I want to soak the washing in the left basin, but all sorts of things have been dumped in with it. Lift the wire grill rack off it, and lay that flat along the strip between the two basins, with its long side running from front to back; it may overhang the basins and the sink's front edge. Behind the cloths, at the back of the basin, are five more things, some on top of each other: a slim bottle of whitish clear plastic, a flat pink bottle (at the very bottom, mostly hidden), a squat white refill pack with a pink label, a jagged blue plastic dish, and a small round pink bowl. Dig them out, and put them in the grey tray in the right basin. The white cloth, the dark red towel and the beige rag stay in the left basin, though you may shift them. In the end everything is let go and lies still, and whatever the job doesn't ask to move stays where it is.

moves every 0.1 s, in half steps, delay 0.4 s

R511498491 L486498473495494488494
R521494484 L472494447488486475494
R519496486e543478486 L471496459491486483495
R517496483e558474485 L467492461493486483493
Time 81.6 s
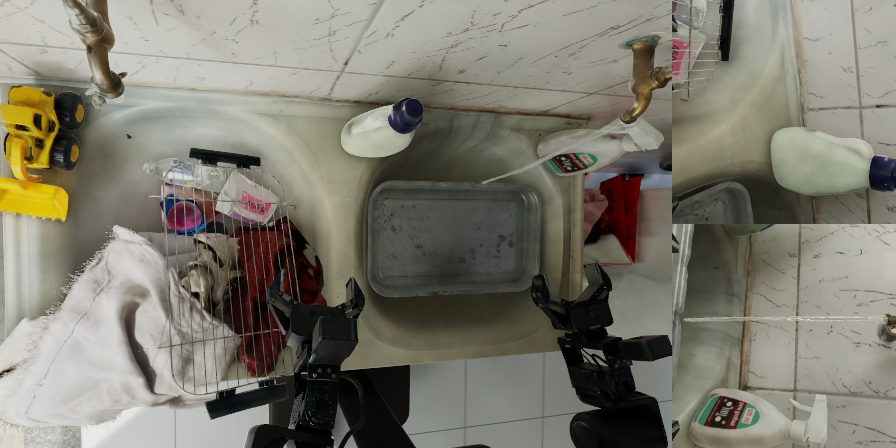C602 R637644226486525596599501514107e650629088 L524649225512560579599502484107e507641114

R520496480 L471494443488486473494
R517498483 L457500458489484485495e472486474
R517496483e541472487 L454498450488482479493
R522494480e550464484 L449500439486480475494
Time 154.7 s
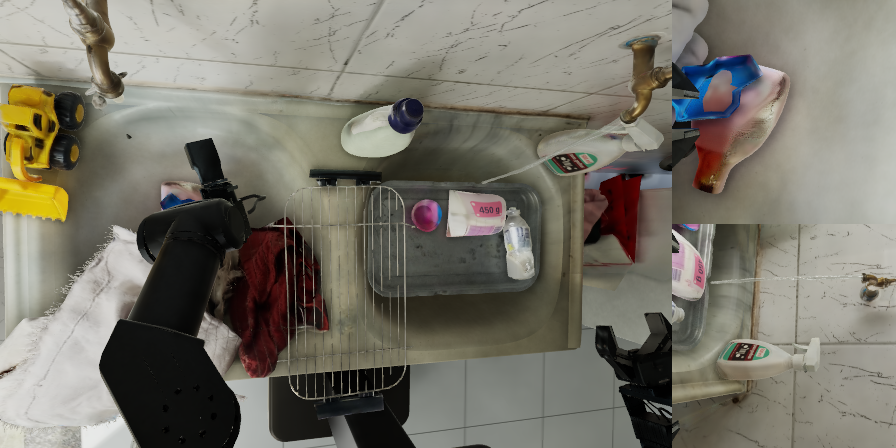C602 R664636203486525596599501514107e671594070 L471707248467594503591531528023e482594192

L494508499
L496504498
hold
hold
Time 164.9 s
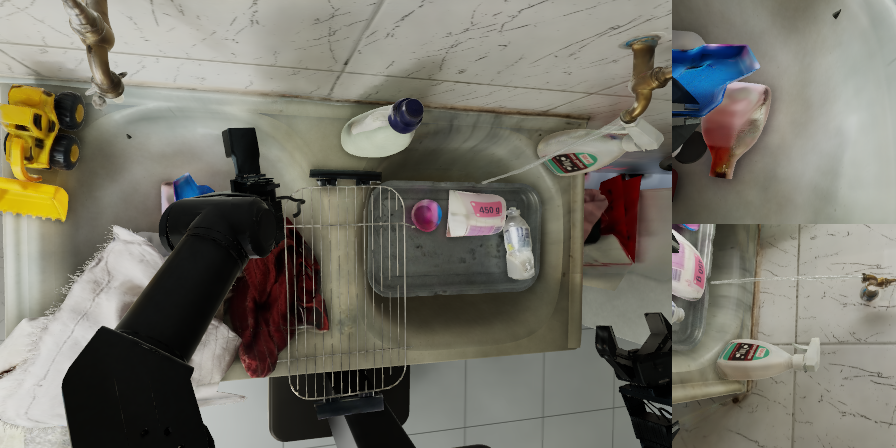C602 R664636203486525596599501514107e671594070 L481685251457590509590542512005e478581192

L563470489500506498497
L567474488500506498496
L572478484498506498497
L572480482498506498497
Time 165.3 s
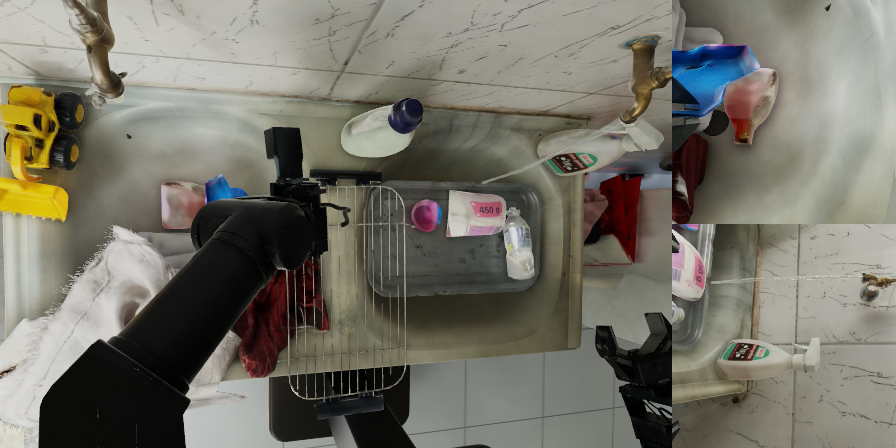C602 R664636203486525596599501514107e671594070 L498672248460591510592540507005e477575192

L572486482500508498497e528478521
L572492480500506498496e532476525
L570492478498506500497
L546496484
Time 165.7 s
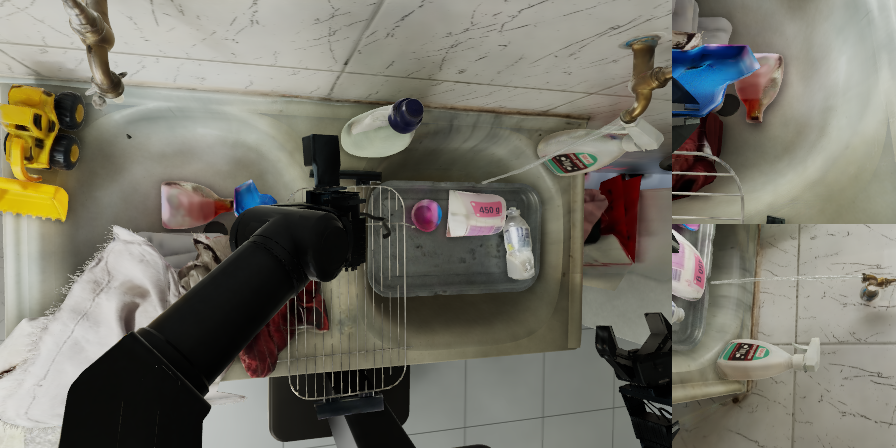C602 R664636203486525596599501514107e671594070 L511667245461592510592539504005e479573194

L550498484498506500497
L560500479e536484521
L576500474498506498497e546482526
L547498486
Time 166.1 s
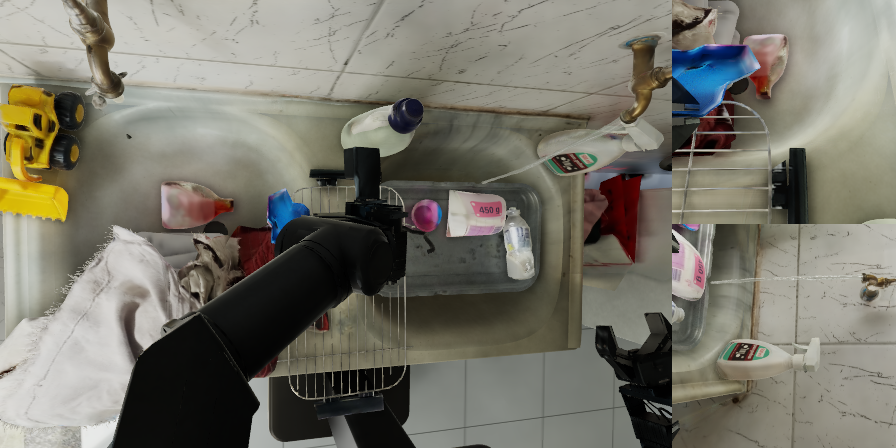C602 R664636203486525596599501514107e671594070 L523665241462592511593538501005e484570198

L547498486500504500497
L560498479498504498497
L575498472498508498497e548490520
L550500482e541486516
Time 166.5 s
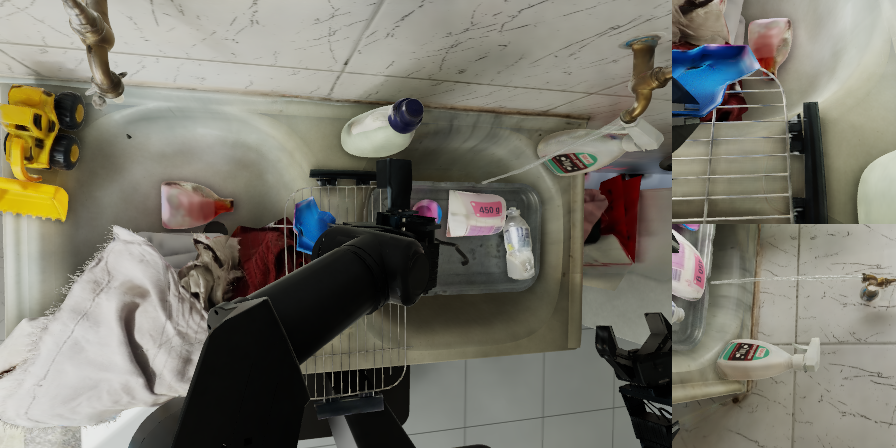C602 R664636203486525596599501514107e671594070 L534665238463592511593537498004e491568202

L548498484500504500497
L558498481498504498497
L574498474498506498497
L552500482
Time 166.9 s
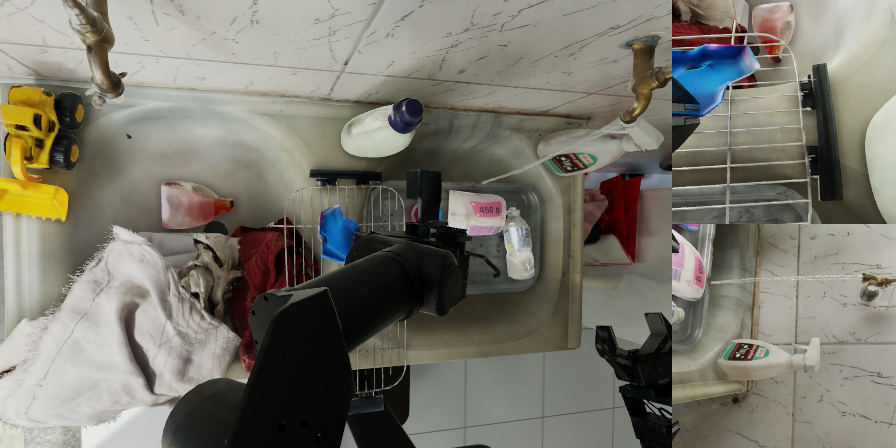C602 R664636203486525596599501514107e671594070 L547664233465593511593536494004e499568205

L552500482498504498497
L560500479498504498497
L572500474498506498497
L552502482
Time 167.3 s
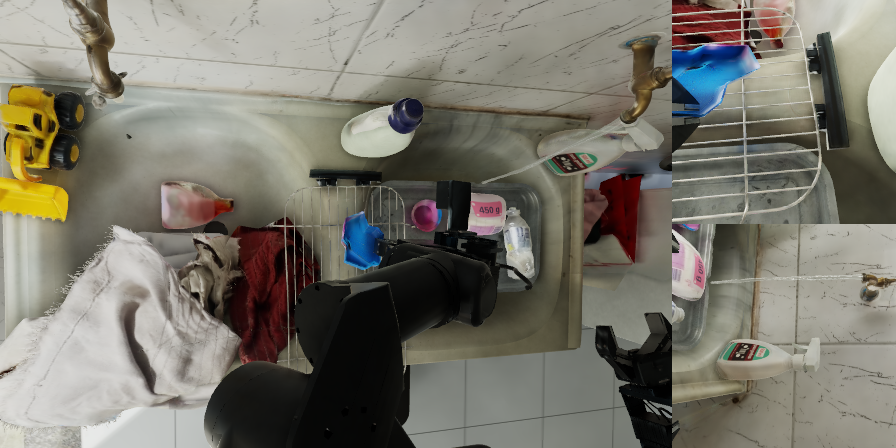C602 R664636203486525596599501514107e671594070 L558663230466593512593535492004e506568207

L552508482
L560514481498502500497
L570516474496506498497
L566528478e548548500
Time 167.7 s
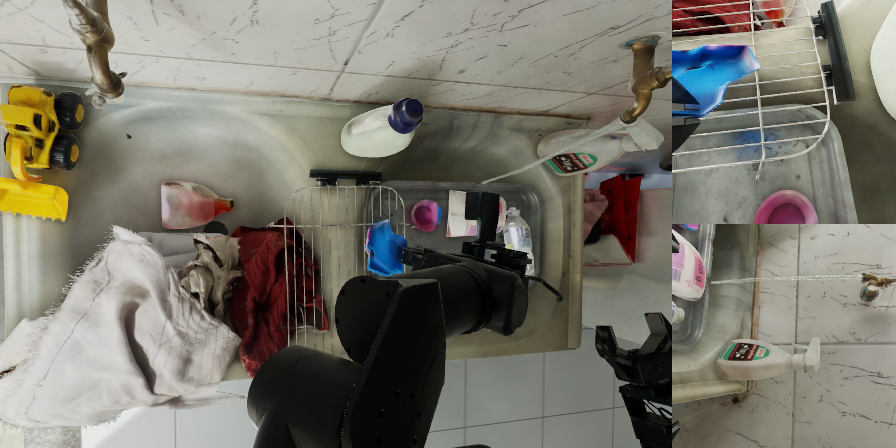C602 R664636203486525596599501514107e671594070 L570663226467594511593534489004e515570209

L562540479498504498497e547558496
L561550473
L554552477498504500497
L548556482
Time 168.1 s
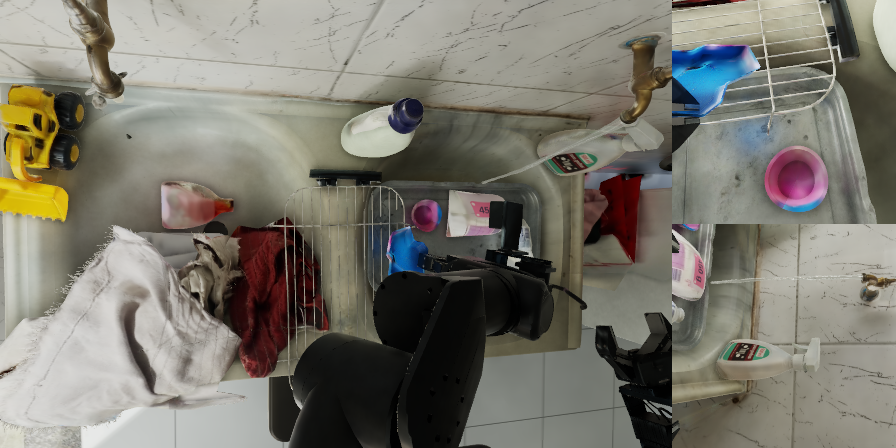C602 R664636203486525596599501514107e671594070 L581665223467594512593534487004e524574209

L537554485498502500497e518596475
L534546477494500497497
L516540479
L501536484
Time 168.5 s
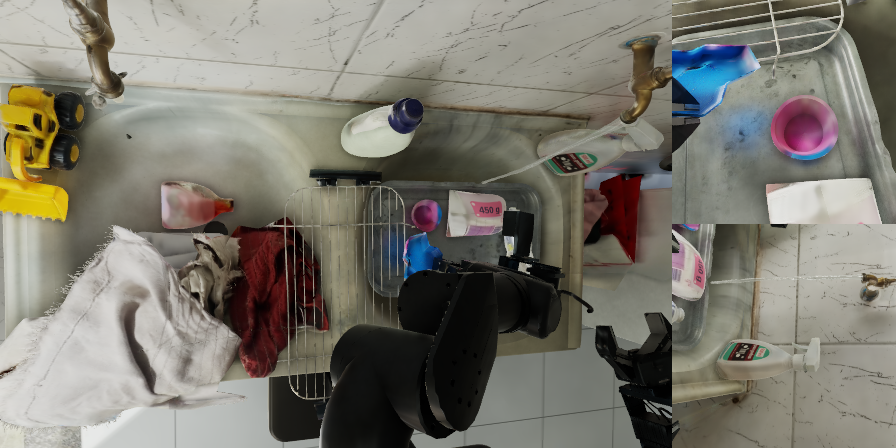C602 R664636203486525596599501514107e671594070 L591674220468594512593533484004e532583208

L491528493e500492502
L488524497e501486506
L490516501
L496512498
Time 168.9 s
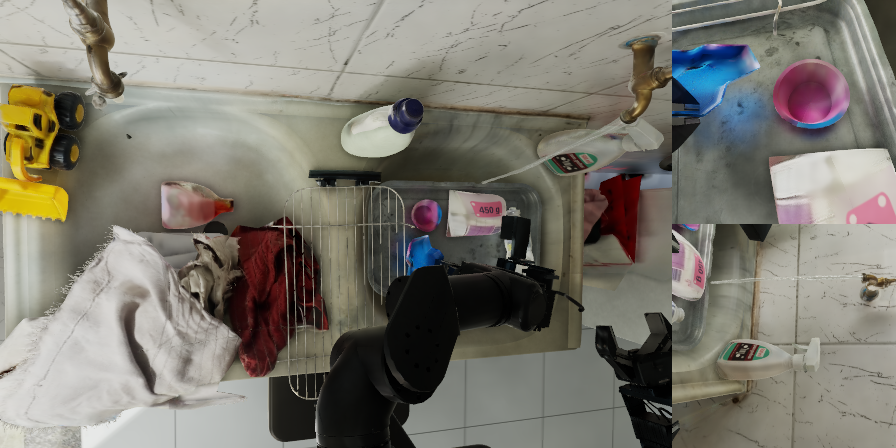C602 R664636203486525596599501514107e671594070 L595682217469594511593532483004e534598204

L496512500
L496514498e502494502
L494514497e502492502
L494512499
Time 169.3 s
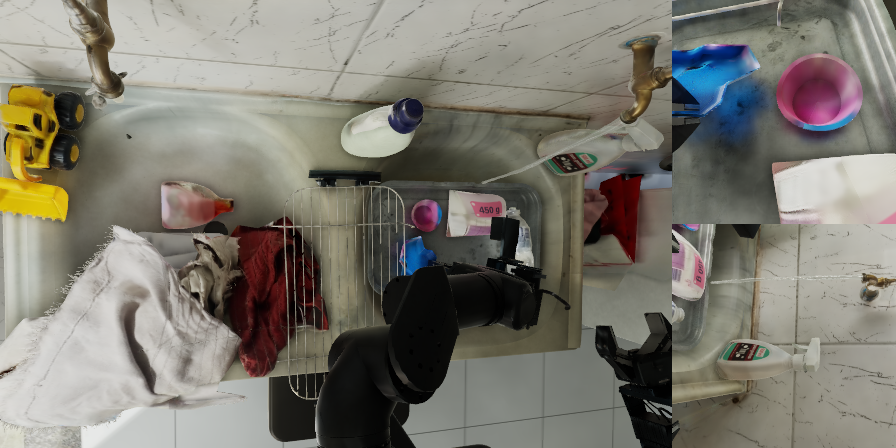C602 R664636203486525596599501514107e671594070 L594686217469594511593533483004e534598204

L498506500
hold
hold
hold
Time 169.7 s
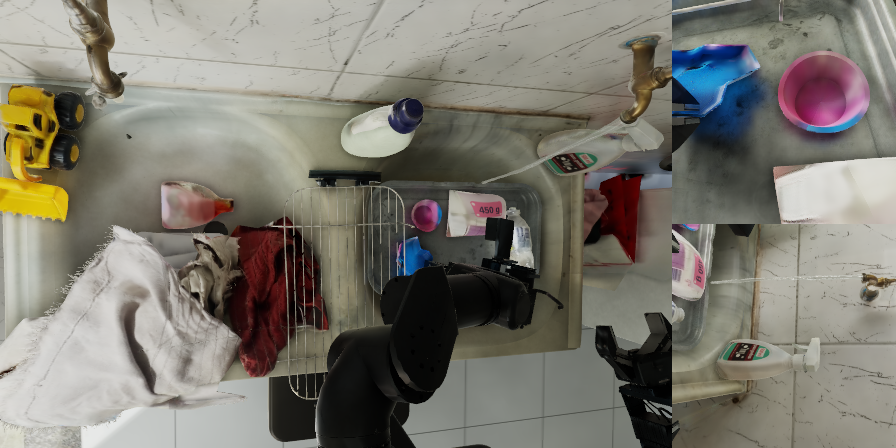C602 R664636203486525596599501514107e671594070 L592688216469594511593533483004e534598204

hold
L502500500500502498519
L500498500500502498519
L498498500500500500515
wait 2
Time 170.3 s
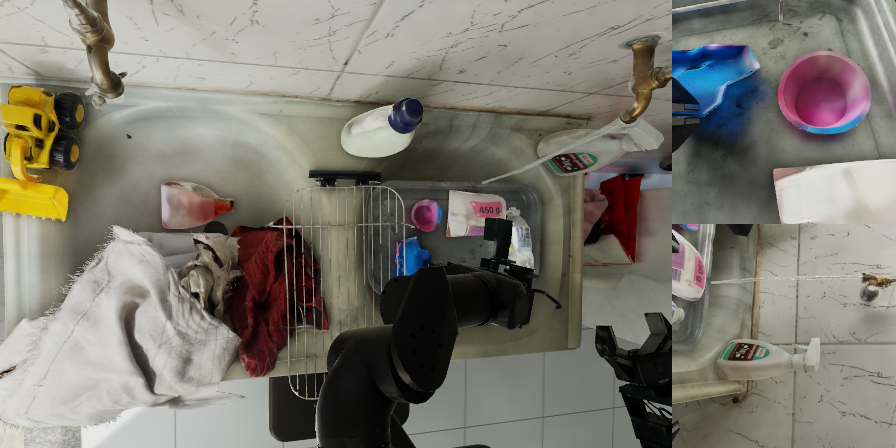C602 R664636203486525596599501514107e671594070 L593688216469595511593532483007e533598204

hold
hold
L497462506502494500509
L497424508504490498509
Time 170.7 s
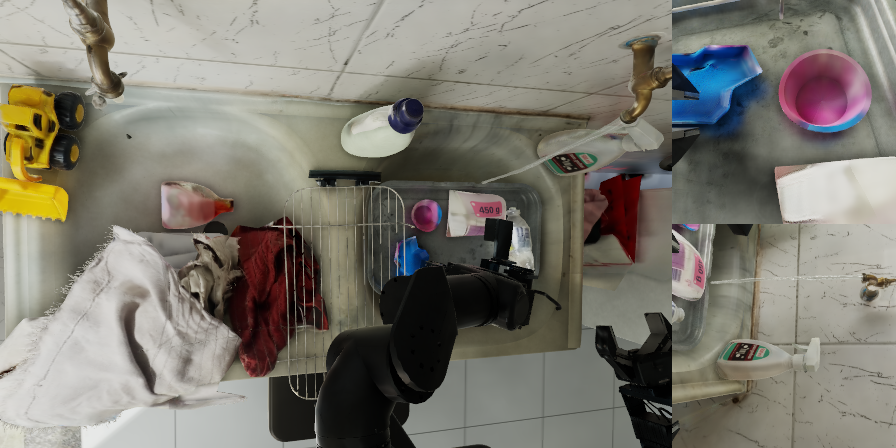C602 R664636203486525596599501514107e671594070 L592688216469595511593532483022e532597204

L480430522506482497532
L459452533508476497528e454450516
L451466532506476497518e455450514
L447468536510478497532
L441474535508476497528
L443476533508476497519
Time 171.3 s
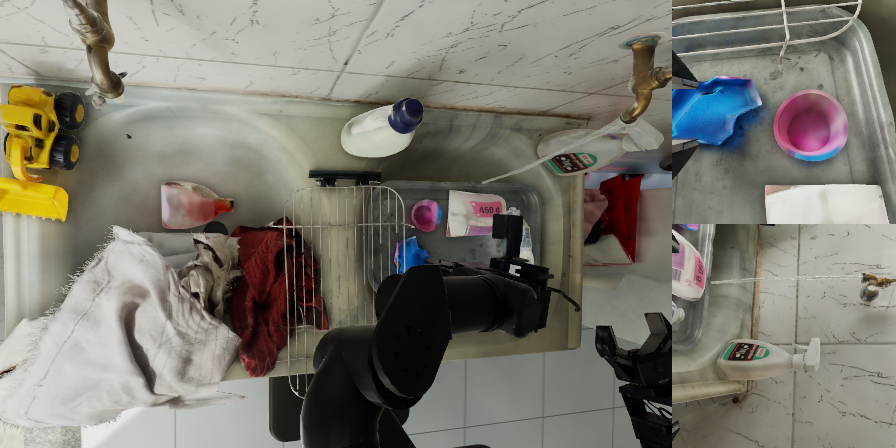C602 R664636203486525596599501514107e671594070 L588677219469595510595531497053e526592206

L443480531508476497511e456464502
L439486531508476497507e456462500
L431488534508476501505
L431496530506476499500
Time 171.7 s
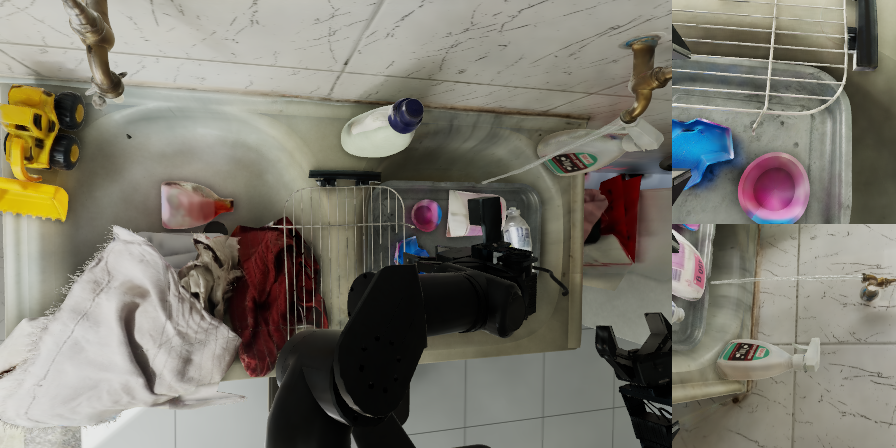C602 R664636203486525596599501514107e671594070 L578672226469595511595529512081e517586207

L433502528506476497500
L431504528508476497500e457484488
L454504518506484499500e476482494
L452502518504484500500
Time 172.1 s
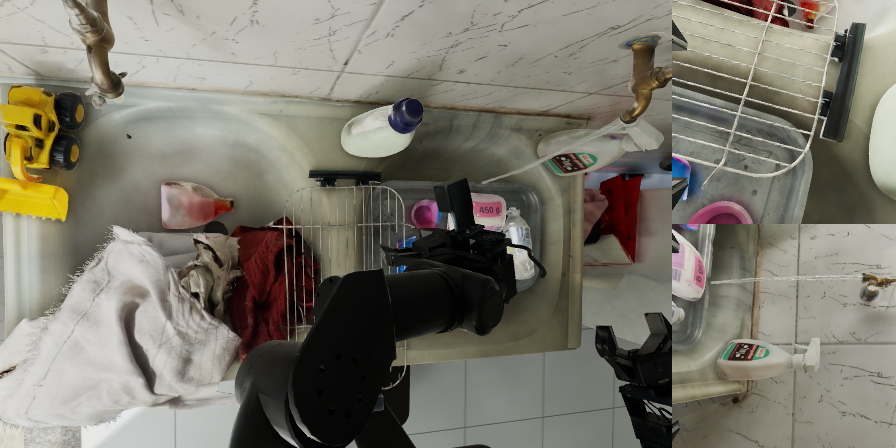C602 R664636203486525596599501514107e671594070 L564669233469595510591526532090e506580206

L444504523506480499500
L431506528508476499500
L452504518504484498500
L452504516504484498500
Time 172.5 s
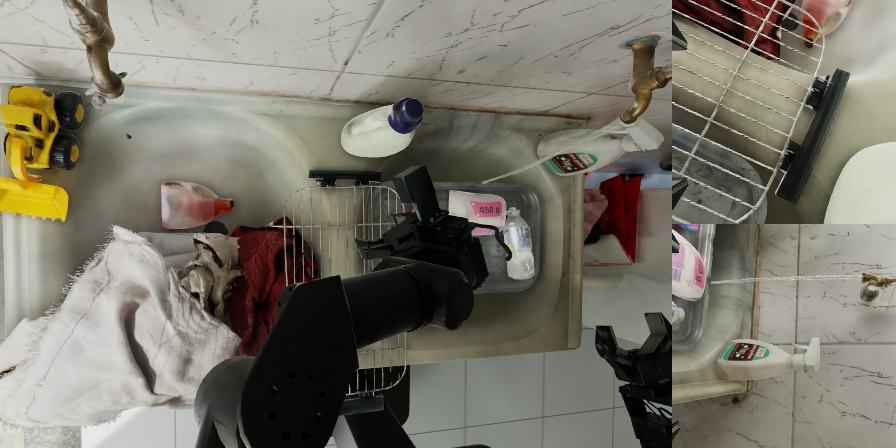C602 R664636203486525596599501514107e671594070 L554669237470595511587523545090e499579205

L442506523506480497500
L431508528508476497500
L452506518504484498500
L452506516504484498500
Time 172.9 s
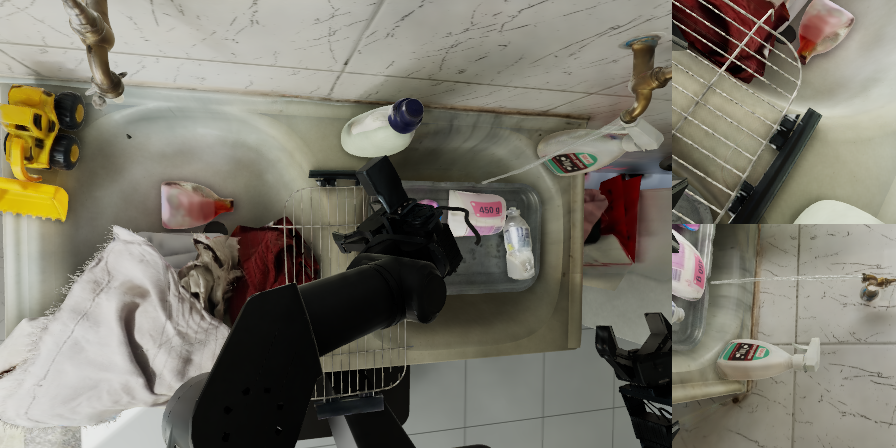C602 R664636203486525596599501514107e671594070 L543670242469595510580520557090e492578202

L442508523506478499500
L429508528506474499500
L454506518504484498500
L452508518504484498500
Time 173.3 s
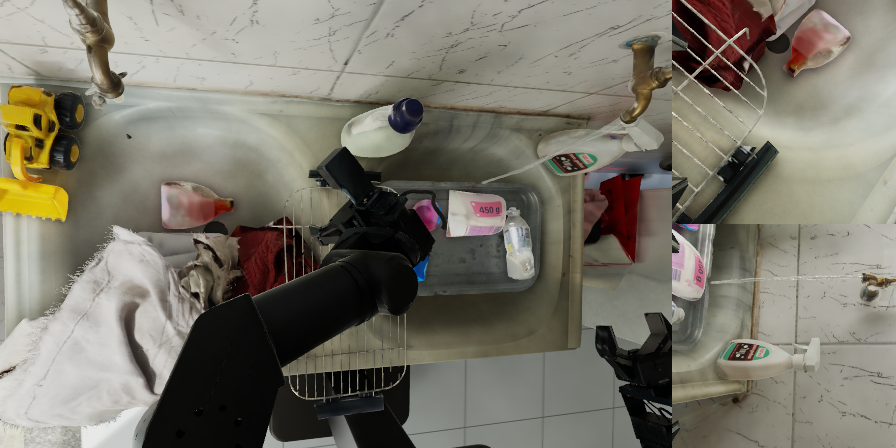C602 R664636203486525596599501514107e671594070 L532671247470595511572515568090e486579199

L444510521506480497500
L430510526506474497500e474522476
L455508514504484498500e481522482
L457516510504484498500
